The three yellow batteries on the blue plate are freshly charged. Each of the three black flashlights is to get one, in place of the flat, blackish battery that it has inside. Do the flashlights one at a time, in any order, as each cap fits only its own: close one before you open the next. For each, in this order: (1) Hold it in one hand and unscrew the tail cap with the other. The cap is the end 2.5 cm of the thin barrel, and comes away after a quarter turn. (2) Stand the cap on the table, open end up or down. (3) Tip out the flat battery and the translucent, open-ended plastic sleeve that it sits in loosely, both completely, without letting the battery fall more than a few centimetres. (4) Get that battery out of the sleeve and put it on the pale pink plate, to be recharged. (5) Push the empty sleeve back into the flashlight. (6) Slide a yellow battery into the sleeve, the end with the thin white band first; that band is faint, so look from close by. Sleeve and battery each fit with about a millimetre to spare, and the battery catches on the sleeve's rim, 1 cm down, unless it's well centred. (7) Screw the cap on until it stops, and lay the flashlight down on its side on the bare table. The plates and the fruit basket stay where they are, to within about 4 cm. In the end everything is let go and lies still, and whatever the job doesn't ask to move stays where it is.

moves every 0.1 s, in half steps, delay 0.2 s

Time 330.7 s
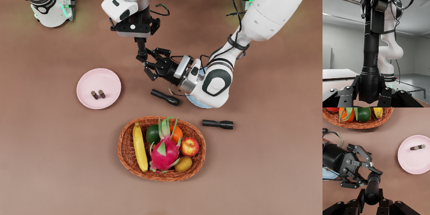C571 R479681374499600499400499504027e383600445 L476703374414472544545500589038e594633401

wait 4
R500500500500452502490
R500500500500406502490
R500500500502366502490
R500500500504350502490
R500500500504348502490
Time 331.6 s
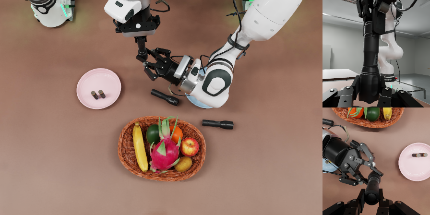C571 R479681374499600498402498479027e383600445 L476703374414472544545500589038e594633401

R502500500502386502490
R502500500502384502490
R504500502502372504490
R504500502504354504490
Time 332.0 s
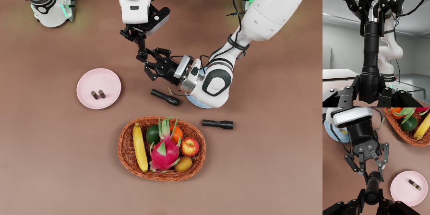C571 R478681374499600498438498422027e383600445 L476703374414472544545500589038e594633401

R504500502504346504490
R504500502504348504490
R504502504504388502490
R504506504504432502490
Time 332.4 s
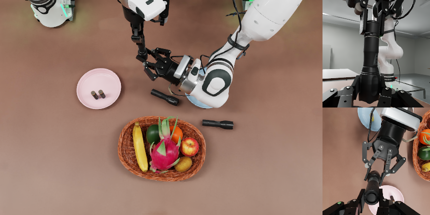C571 R478681373498600497504497400027e383600445 L476703374414472544545500589038e594633401

R504506504504468500490
R504498504504484500490
R504490506504490500490
R506468506504492500490
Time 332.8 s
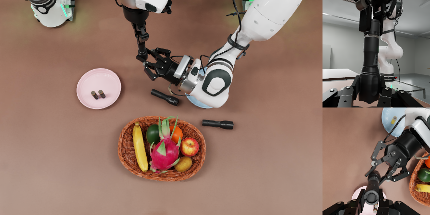C571 R478680373498600497539498408027e382600445 L476703374414472544545500589038e594633401

R506446506504492500490
R506450506504492500490
R506462504504494498490
R508478496504494498490
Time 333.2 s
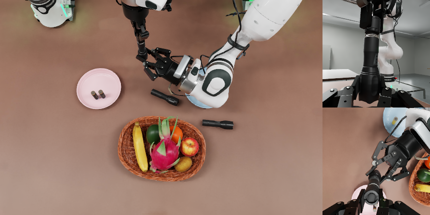C571 R478678374498600497540498408027e382600445 L476703374415472544546501589038e594633401

R506492492504494498490
R508496490504494498490 L500502504
R508496490504494498490 L500502504
R508496492 L500502504
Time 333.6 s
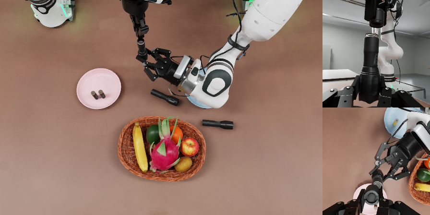C571 R478674375498600497541498409027e382599446 L476703374415472544545501589038e594633401

R510498494 L500502504
R512500498 L500502504
R514504502
R512506504
